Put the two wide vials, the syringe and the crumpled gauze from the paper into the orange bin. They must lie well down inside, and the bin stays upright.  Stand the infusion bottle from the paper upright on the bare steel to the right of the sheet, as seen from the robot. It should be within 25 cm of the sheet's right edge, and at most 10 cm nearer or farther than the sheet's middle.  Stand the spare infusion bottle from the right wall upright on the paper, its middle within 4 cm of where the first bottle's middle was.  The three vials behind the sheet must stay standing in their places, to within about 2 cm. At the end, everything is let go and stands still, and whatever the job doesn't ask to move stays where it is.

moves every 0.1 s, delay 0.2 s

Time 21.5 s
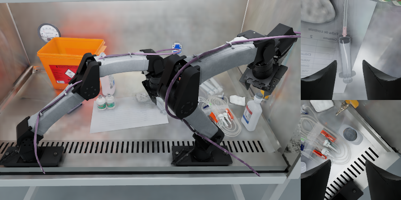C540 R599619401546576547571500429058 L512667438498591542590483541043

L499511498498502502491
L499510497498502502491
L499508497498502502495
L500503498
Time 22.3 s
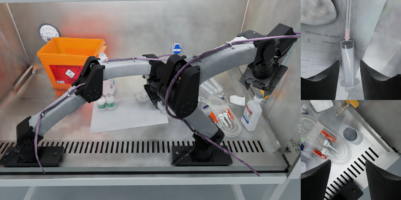C540 R599619401546576547571500429058 L512671438496591541590485541035

L499502497499501500482
L498502497499501501482
L498502497499501501482
L500492498500500499490
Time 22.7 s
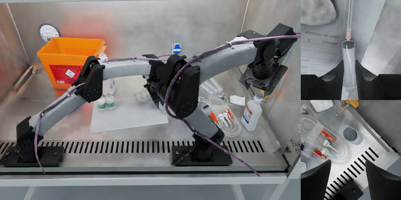C540 R599619401546576547571500429058 L512671438496591541590485540019

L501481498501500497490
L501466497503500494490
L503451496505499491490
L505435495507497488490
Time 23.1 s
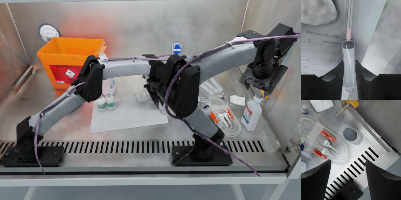C540 R599619401546576547571500429058 L512671437496591541590486540019

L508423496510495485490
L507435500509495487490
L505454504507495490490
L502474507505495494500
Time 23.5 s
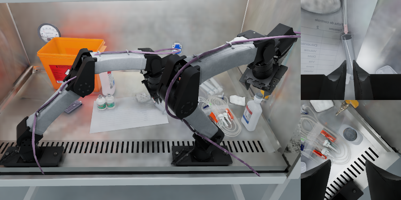C540 R599619401546576547571500429058 L512660434502590543590480539005

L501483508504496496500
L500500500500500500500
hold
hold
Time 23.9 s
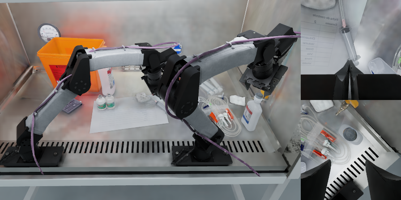C540 R599619401546576546571500429058 L512655433504589545589476539000

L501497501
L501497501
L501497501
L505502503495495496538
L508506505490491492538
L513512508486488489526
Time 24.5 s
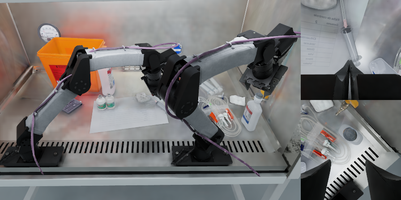C540 R599619401546576546571500429058 L512656433504590544589477539006

L512520510483485488500
L509526510482485489500
L508527507483486490500
L507525503487490493500
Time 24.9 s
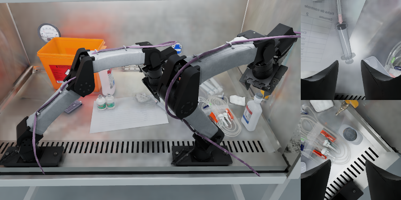C540 R599619401546576546571500429058 L515658434509594534583474550038

L507522502491493495500
L505520501493495497500
L502520502494496499500
L499518503496496500500
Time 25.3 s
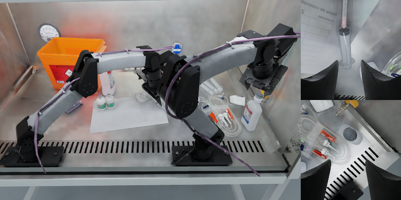C540 R599619401546576546571500429058 L517664434511596524577476560038

L499517505497496501500
L498516505497497501500
L497518505497497502500
L497518504497497502500
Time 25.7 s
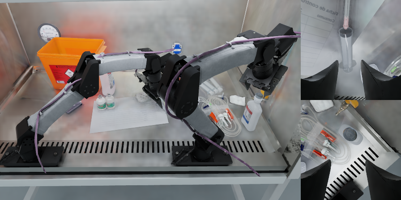C540 R599619401546576546571500429058 L517667434511597521576478561038

L497513505497497501500
L498509505498497500500
L499506506498497500500
L498506505498497500500
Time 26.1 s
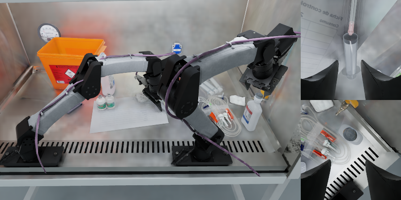C540 R599619401546576546571500429058 L517671433509598520576480562038

L499505506499497499500
L498506505499497500500
L498507505
L499506502
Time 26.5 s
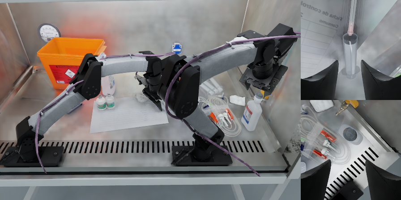C540 R599619401546576546571500429058 L517670434509598520576480562038

L500504501
hold
hold
L501500500500500500462
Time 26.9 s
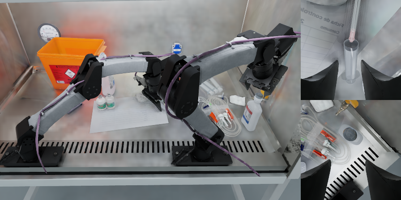C540 R599619401546576546571500429058 L516672435508598519575481564038

L501500500500500500462
L500500499500500500482
L500499499500500500482
L499499499500500500482
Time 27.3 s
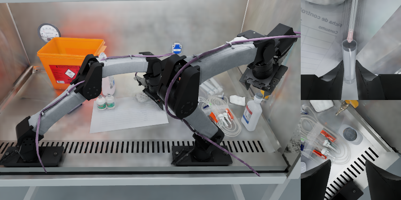C540 R599619401546576546571500429058 L517672435509598519574481564019

L500491500501501499490
L501483500502500497490
L503468501503500495490
L504454501505500492490
L506435502507500489490
L508418502509500486490
L507430502508500488490
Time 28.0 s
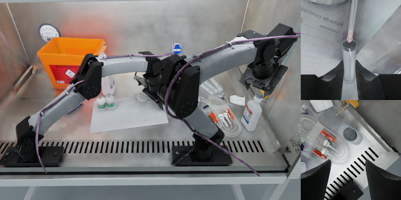C540 R599619401546576546571500429058 L517670435510598520574480564019

L504451501506500491490
L502472500503500495490
L500483500502500497490
L500483500502500497490
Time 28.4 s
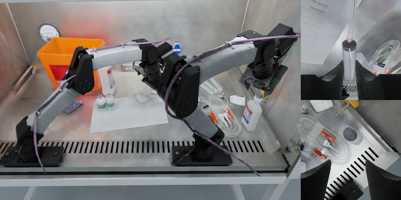C540 R599619401546576546571500429058 L518655436519595525571469563019

L500483499502500497490
L501483500502500497490
L502483501502500497490
L502488501
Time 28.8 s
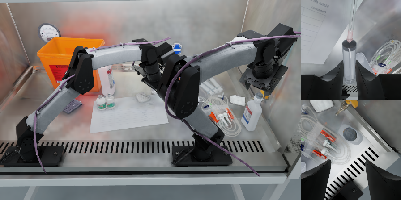C540 R599619401546576546571500429058 L518655436519595525571469563019

L502494501
L501496501
L501497501
L501497501
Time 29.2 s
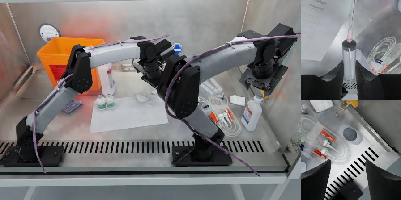C540 R599619401546576546571500429058 L518652436520594526571468563019

L501497501
L501497501
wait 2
L499502499
L499502500
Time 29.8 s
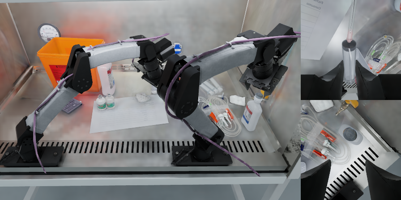C540 R599619401546576546571500429058 L519651436521594527570466562018

L499502500
L499502499
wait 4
L486495503500505503490
L473488506501510506490
L468483507501514508490
L464480511502517508490
L465480512503519507490
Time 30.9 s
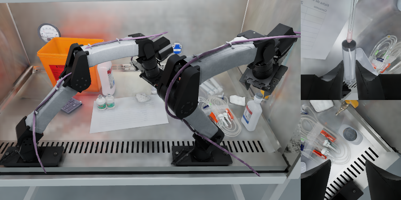C540 R599619401546576546571500429058 L514649436519595525574470560019

L470480509503520506490
L468479508503521507490
L466480508503522507490
L471481509503520506490
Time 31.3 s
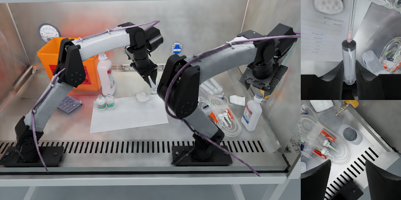C540 R599619401546576546571500429058 L502642440514596525585476548019

L469479510504521506490
L468478510504522506490
L471480509504520506490
L470478511505521506490
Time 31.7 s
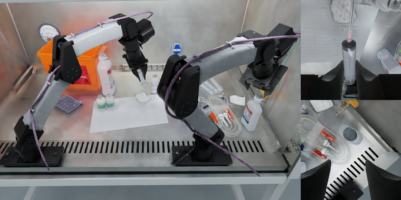C540 R599619401546576546571500429058 L491637443510597524593482531019

L468478512506522506490
L471481510505520505490
L468480511506521506490
L465481511505522508490
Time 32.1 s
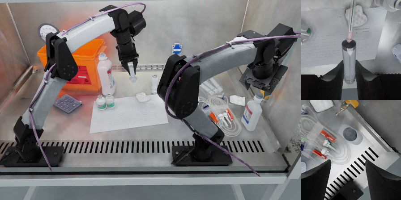C540 R599619401546576546571500429058 L481630446509596525598487514019

L470487509504520507490
L469485513506521507490
L467483513506523507490
L472487510505520507490
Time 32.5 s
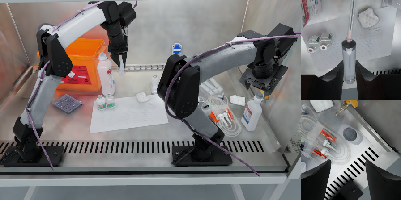C540 R599619401546576546571500429058 L471624449509596528600492496019

L469487511505521507490
L467486512505523508490
L472489510504519507490
L471488511505521507490
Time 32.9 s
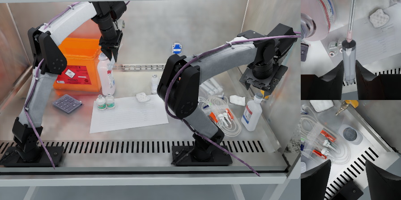C540 R599619401546576546571500429058 L462618453510594532597498477019

L470485513506523506490
L476488510504520505490
L473489512504522506490
L472490513504524507490
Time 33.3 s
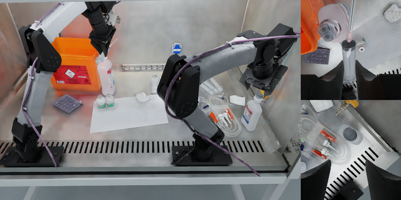C540 R599619401546576546571500429058 L451613457510593536592505461019

L480492510504520505490
L476487512505522504490
L473485514506525504490
L469487518506528506490
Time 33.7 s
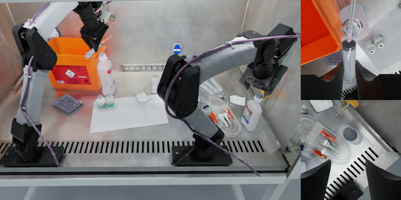C540 R599619401546576546571500429058 L442610461510592537583513446019

L466488520507529507490
L468490521507531507490
L469493522507532506490
L469496524508533506490
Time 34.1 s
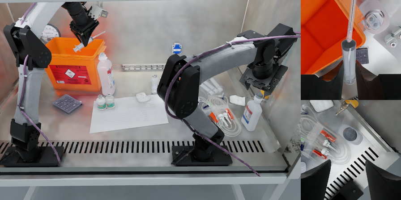C540 R599619401546576546571500429058 L430606466513591540569521430019

L470499526508533506490
L483501517505526504490
L485509519503525504490
L483514524503525504490
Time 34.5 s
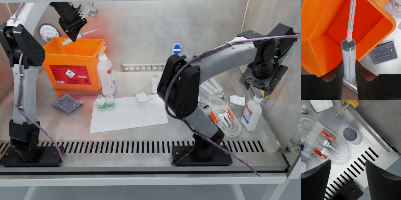C540 R599619401546576546571500429058 L417604474518589542547530417019

L488515522502522503490
L486524527501521503490
L487533532500521503490
L490535531499519502490
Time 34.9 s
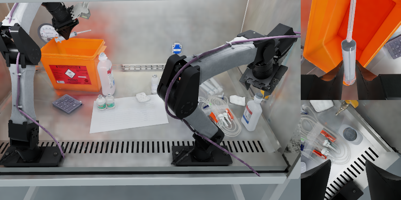C540 R599619401546576546571500429058 L410603478521588543530536412019

L489542530497518502490
L491545530497518501490
L493543527496516500490
L494548525495514500490
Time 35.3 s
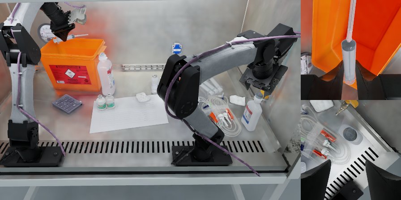C540 R599619401546576546571500429058 L404610485524588541515538409019

L496551524495513500490
L498548521496512500490
L498556516493510500490
L499563513492509500490
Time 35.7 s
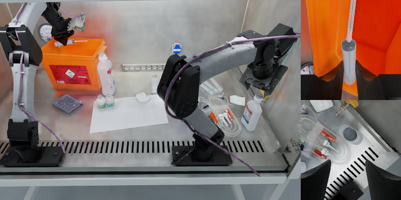C540 R599619401546576546571500429058 L401619492526589538504538408019

L499563511491507500490
L500566506491506500490
L501566505492505501490
L501568501491504501490
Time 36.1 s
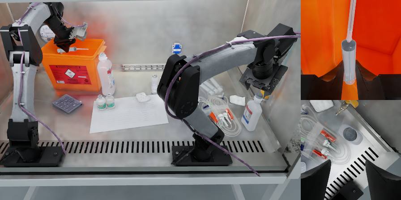C540 R599619401546576546571500429058 L399631496526591534497536407019

L501551499493503501490
L502549498494503501490
L502548498494502501490
L501547496494502501490
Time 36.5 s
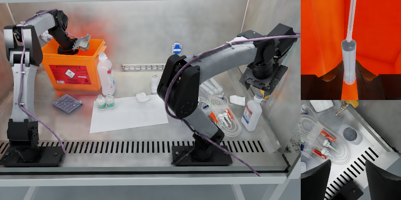C540 R599619401546576546571500429058 L399644497525592530494532405019

L502542497494502501490
L503539496494502501490
L503536497495502500490
L504537496495502500490
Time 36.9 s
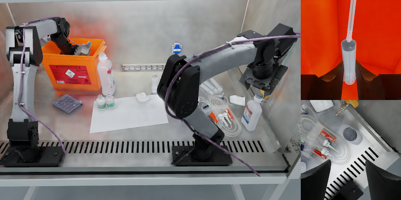C540 R599619401546576546571500429058 L398652497523593529494531405019

L505535496494502500490
L505533496494502499490
L505533497495502499490
L506536496495502499490
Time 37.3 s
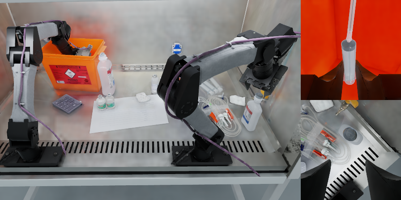C540 R599619401546576546571500429058 L398655497522593529494531405019

L506535494494502499490
L506531495494502499490
L506527496495502499490
L506527496495502499490
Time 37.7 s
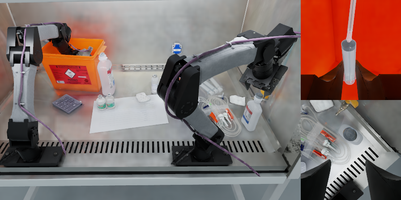C540 R599619401546576546571500429058 L398658497522593529494531405019

L506527496494502499490
L506526496494502499490
L505523497495502499490
L504513498497502499490
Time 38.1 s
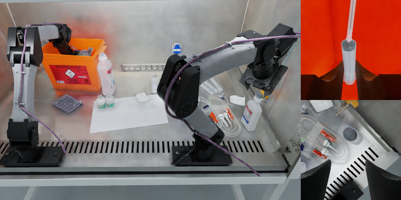C540 R599619401546576546571500429058 L398660496522594528494530405019

L503504499
L503500500
L503500500
L502500500
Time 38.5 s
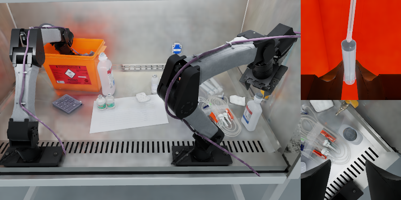C540 R599619401546576546571500429058 L398665496522594524493526404019

hold
hold
hold
hold
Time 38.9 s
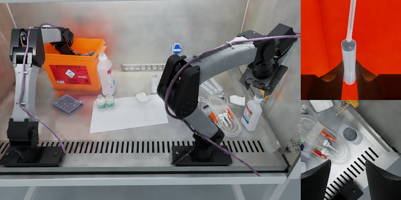C540 R599619401546576546571500429058 L399665496523594524492526404019

L499500500500500500522
L499500500500500500522
L499500500500500500519
hold
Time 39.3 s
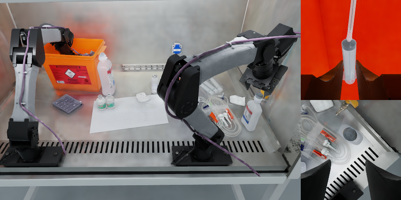C540 R599619401546576546571500429058 L399665496523594524492526404030

hold
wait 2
L501480500500500499500
L501459500501500498500
L505437505504501495500
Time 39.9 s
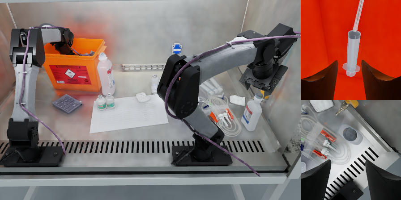C540 R599619401546576546571500429058 L399665495523595523492525404040

L508424508508501492500
L513424505508500491500
L517428500508500490500
L521435495507498491500
